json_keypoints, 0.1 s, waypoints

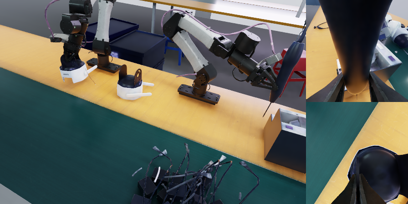R 225 -303 149, 26 -35 -90, -84 -54 -3, 3. L 90 556 213, 31 91 -28, 95 -30 10, 33. Camera 881 421 580, -75 -32 -58, -44 90 7
{"right": {"points": [194.1, -260.4, 257.1, 234.7, -296.4, 149.4, 215.3, -308.7, 148.6]}, "left": {"points": [52.6, 446.7, 247.2, 115.1, 547.7, 215.8, 64.9, 563.4, 210.7]}}

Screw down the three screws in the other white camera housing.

{"right": {"points": [189.6, -264.8, 236.4, 231.6, -316.9, 136.4, 214.5, -327.3, 136.6]}, "left": {"points": [37.5, 462.6, 222.8, 71.6, 570.9, 182.8, 52.0, 574.8, 181.7]}}
